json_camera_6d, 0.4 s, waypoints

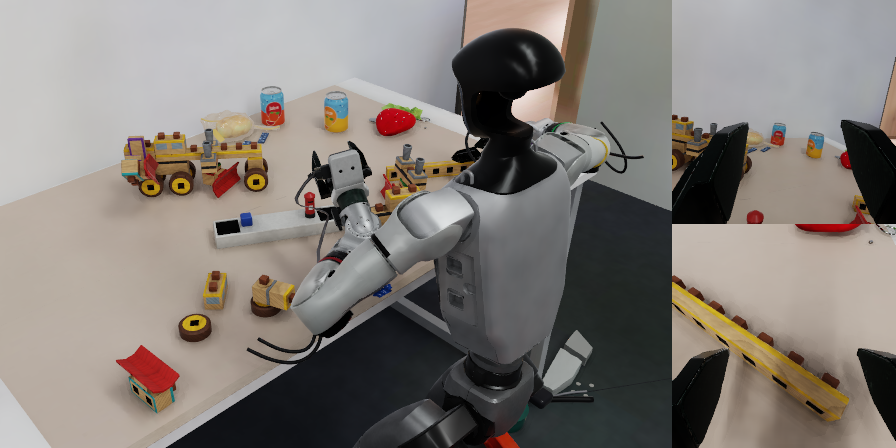R 292 -162 1545, -61 9 78, 70 -39 60, 82. L -5 -125 1192, -29 -80 52, 96 -28 10, 58. Camera 754, -1 -84 -54
{"right": {"position": [0.292, -0.162, 1.545], "rotation": [-0.359, -0.918, -0.170, 0.704, -0.386, 0.596], "gripper": 0.082}, "left": {"position": [-0.005, -0.125, 1.192], "rotation": [-0.062, -0.528, -0.847, 0.955, -0.277, 0.102], "gripper": 0.058}}

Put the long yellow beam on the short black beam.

{"right": {"position": [0.296, -0.164, 1.544], "rotation": [-0.357, -0.918, -0.173, 0.706, -0.387, 0.593], "gripper": 0.083}, "left": {"position": [-0.004, -0.126, 1.191], "rotation": [-0.066, -0.522, -0.850, 0.955, -0.280, 0.098], "gripper": 0.059}}
